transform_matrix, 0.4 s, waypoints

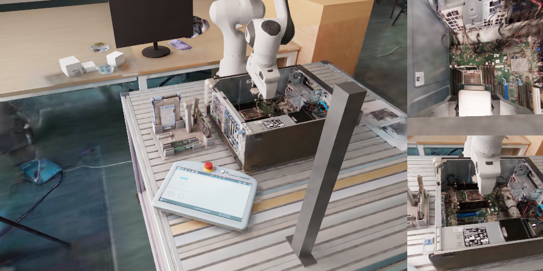R 326 191 163, -18 -11 -98, 77 61 -21, 44. Camera 1487 402 812, -74 -28 -60, -36 93 0
matrix: -0.615 0.769 -0.176 0.326 0.788 0.605 -0.111 0.191 0.021 -0.206 -0.978 0.163; gripper: 0.044

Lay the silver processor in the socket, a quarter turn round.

matrix: -0.637 0.752 -0.169 0.311 0.771 0.623 -0.132 0.182 0.006 -0.214 -0.977 0.102; gripper: 0.041
